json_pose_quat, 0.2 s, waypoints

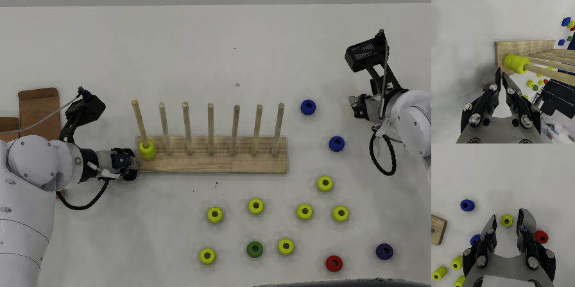R 634 -272 41, 56 18 -81, 30 -95 -1, 41. L 544 159 18, 21 -64 -74, -7 -76 64, 0. Camera 190 40 1052, 35 -3 -94, -8 -100 0
{"right": {"position": [0.634, -0.272, 0.041], "rotation": [0.050, -0.940, -0.144, -0.306], "gripper": 0.041}, "left": {"position": [0.544, 0.159, 0.018], "rotation": [0.343, 0.933, 0.004, 0.112], "gripper": 0.000}}

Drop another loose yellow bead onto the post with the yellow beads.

{"right": {"position": [0.633, -0.272, 0.025], "rotation": [0.050, -0.940, -0.146, -0.305], "gripper": 0.042}}
